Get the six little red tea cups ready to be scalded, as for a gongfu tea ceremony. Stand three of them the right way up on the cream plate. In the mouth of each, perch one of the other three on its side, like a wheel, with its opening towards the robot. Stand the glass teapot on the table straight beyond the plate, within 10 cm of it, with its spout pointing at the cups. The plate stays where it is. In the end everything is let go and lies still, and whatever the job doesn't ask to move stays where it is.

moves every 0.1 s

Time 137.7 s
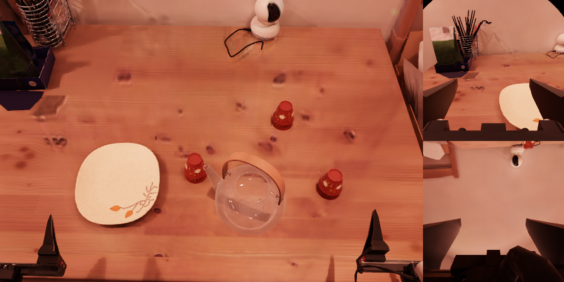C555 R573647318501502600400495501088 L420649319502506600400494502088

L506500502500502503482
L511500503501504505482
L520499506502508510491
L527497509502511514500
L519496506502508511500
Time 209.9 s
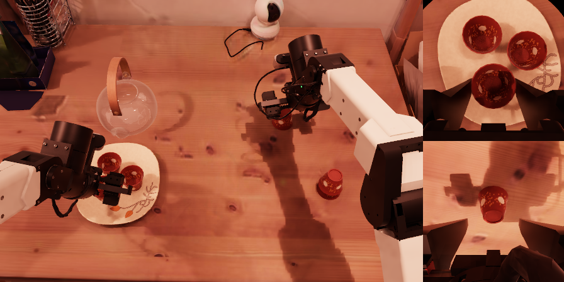C555 R541680398489590542402498479070 L442679348510591540403500523052

hold
hold
hold
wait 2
R499507500 L500504499
R499513500 L500507499501500500490
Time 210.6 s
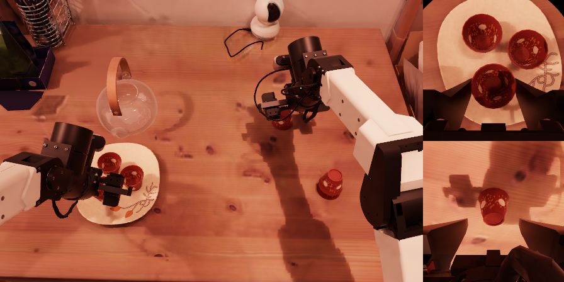C555 R541682398490590542402499479070 L442680348510591540403500523052

R499512501 L500506500
R499509502 L501503502
R499507503 L501502502
R499507502 L501502501
R499507502 L501502501
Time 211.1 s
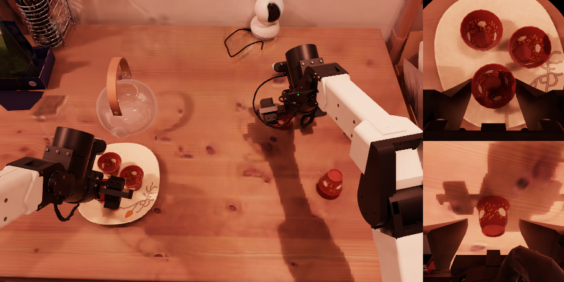C555 R541687398490590542402499479070 L442682348510591541403500523052

R499507502 L501502501
R499507502 L500503500
R499505502 L500503499
R499503501 L500503498
L500503498
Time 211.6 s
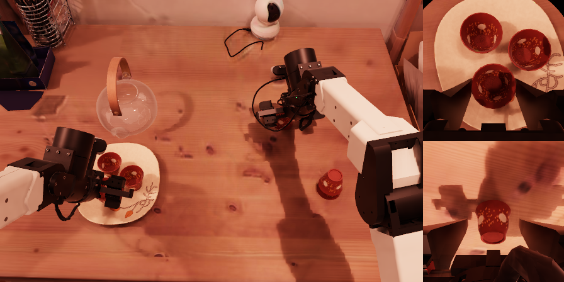C555 R541689399490590541402499479070 L442682348510590542403500523052

L500503498
L500503498
L500503498
L500502498
L500501498
L500501498
L500502499
L499501499
L499501499
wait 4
R500499500500500499460 L500501499500500500514
R500499500500500499460 L500501499500500500511
R501501499499500500475 L500497500500500500507
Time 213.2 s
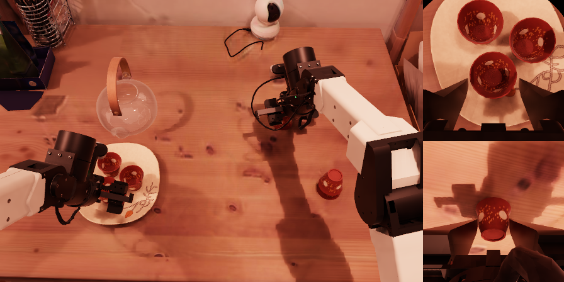C555 R540689399490590542402499479042 L441684346509592539403500523062

R501502498499500500488 L501488505503500499500
R500496497499500500488 L504481504504501499500
R499490496498500501488 L507475501504502498500
R494479488496498503490 L513477499506504497500
R489469483496497506490 L517483496507505495500
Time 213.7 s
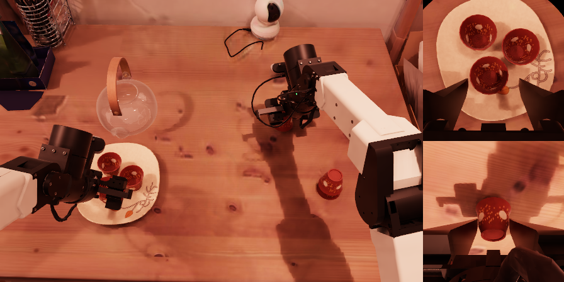C555 R540685396489592538402497478042 L443677345512590543403501525062

R488469484497497506490 L517488496506505495500
R486469483497497507490 L517488498507505495500
R485471479495497507490 L519488498508505495500
R484470478495496507490 L519488498507505495500
R482472475494495508490 L522486497508506494500
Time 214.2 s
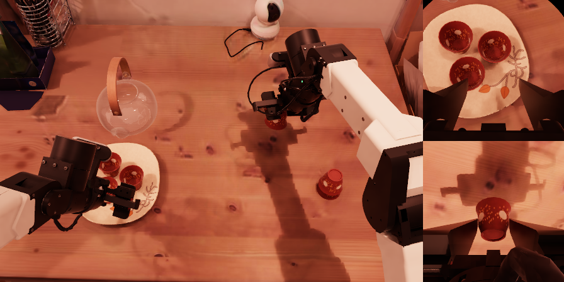C555 R533673388478593531404486474042 L450673342520585548406504533062

R480476471493495510490 L525484495510507493500
R486484480495497507490 L519487497508505495500
R485487480496497507490 L519486498508505495500
R483489475494496508490 L522485496509506494500
R479487470493495511490 L526483494510507493500
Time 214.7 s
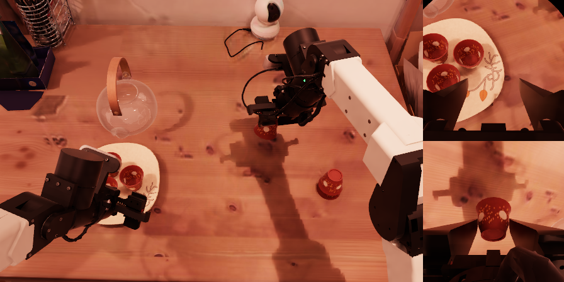C555 R526667376466592520408472471042 L459669338530579554409506542062

R478488469493494511490 L527481493510507492500
R478491469493495511490 L527481493511507492500
R477493469493495511490 L527481493511507492500
R477492469493494512490 L527481493510507492500
R478491470494494512490 L526480493511507492500
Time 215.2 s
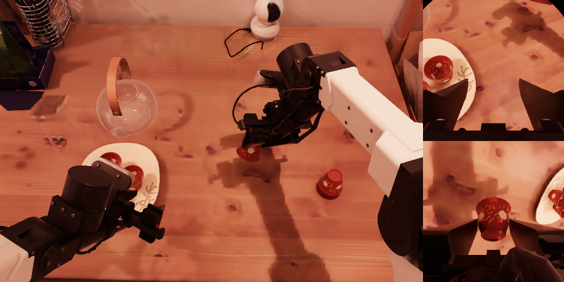C555 R516666361451587504417454469042 L470664332543568559415509552062

R478489471494495512490 L526480493511507492500
R477487471494495511490 L526479493511507492500
R477486470493495511490 L526478493511507492500
R478485470493494512490 L526479492511507493500
R479484470493495512490 L525480493510507493500
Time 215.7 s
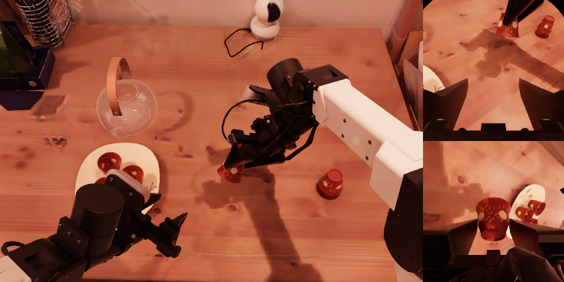C555 R506663348438578490427438470042 L481659327557556560423509563062

R481483472494495510490 L523480494510506493500
R486485481496496508490 L516483497508504494500
R489486484496497507490 L513488501506502495500
R491488485496498506490 L512491503505501496500
R491487485497498506490 L511492504505501497500
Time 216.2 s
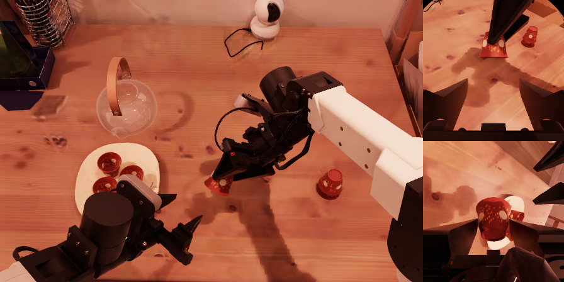C555 R501659340432572483434431471042 L487656326562550560427509568062

R491488487498498505490 L510492504504501497500
R492489490499498505490 L509491504504501497500
R494491493499498504490 L507490503504501497500
R495491494499498504490 L507489505504501497500
R495491493499499504490 L507491506504500497500
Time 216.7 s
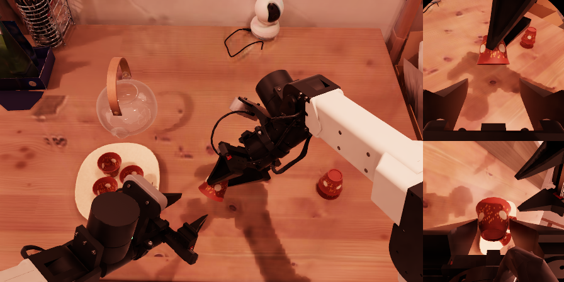C555 R499657336430568479437427473042 L489657327563549560428508569062

R494490492499499504490 L508492506504500497500
R494490492499498505490 L508492506504500497500
R495491495499498504490 L506490505503501497500
R497493497500499503490 L504489504503501497500
R498494497 L504489503503500497500
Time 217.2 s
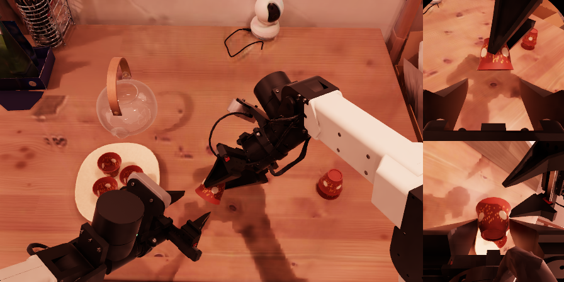C555 R497656334429566477439425473042 L490658328563549561427508568062

R498494498 L504490501503501498500
R498493499 L504490502503501498500
R498493499 L504490502503500498500
R498494498 L503492501502500498500
R499497499 L501495501
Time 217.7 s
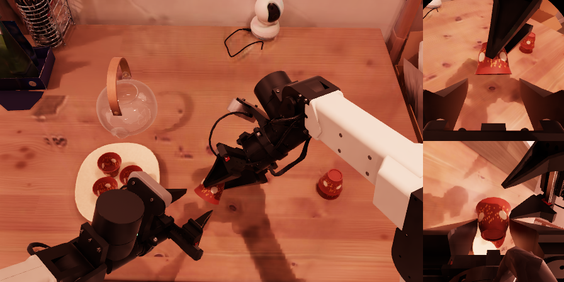C555 R497655334428565477440424473042 L491656328564547561428508569062

L501497501
hold
hold
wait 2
L503503503500500500509
L506505506500500500509
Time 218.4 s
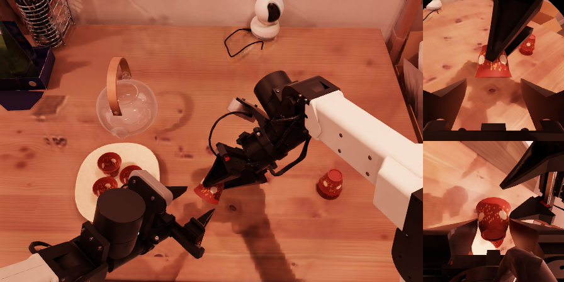C555 R497655334428565477441424473042 L492656329564546562428508569068

L507506507500500499505
L505503504
L504502503
L504502504
L505503505
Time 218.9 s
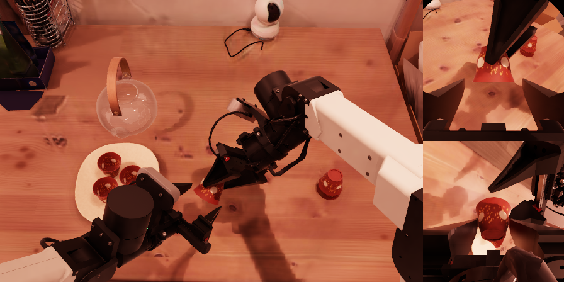C555 R497655334428565477441424473042 L494658331564545562428509569071

L505504505
L504503504
L503502502
hold
hold
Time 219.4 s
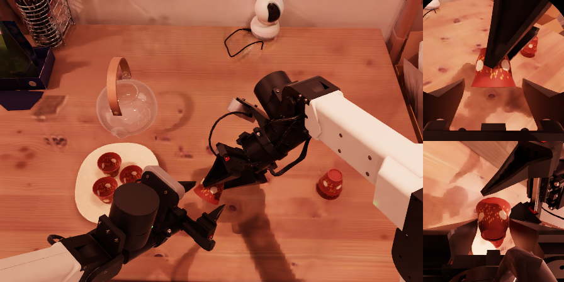C555 R497655334428565477441424473042 L496659333564545562428509569071

hold
hold
L500500500500500500468
L500500500500500500468
L500500500500500500481
L500501500500500500488
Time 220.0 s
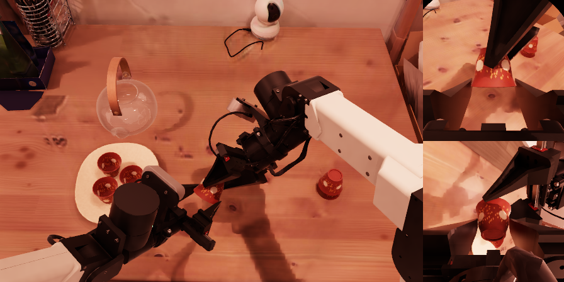C555 R497655334428565477441424473042 L496659333564545562428509569052

L500500500500500500488
L500500500500500500488
R500499500500500500528
R500499500500500500528
R500500500500500500519
hold
